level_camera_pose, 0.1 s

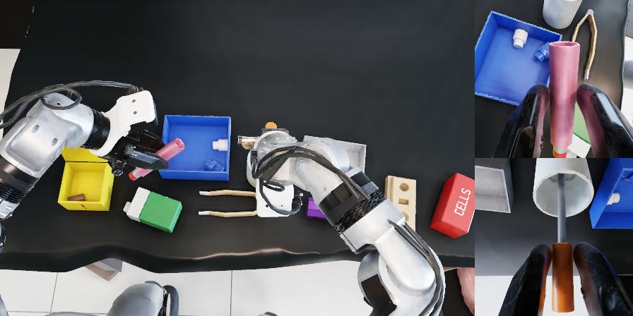R 50 607 271, -1 86 51, -100 -1 1, 16. L -121 613 258, 65 76 2, 22 -17 -96, 20. Camera 740, 0 92 38, 100 0 0
R512652318499586551400499501016 L470653314565576502522483404020

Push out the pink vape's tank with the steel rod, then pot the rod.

R513656318501585553400499503000 L474652316568573501523481405009
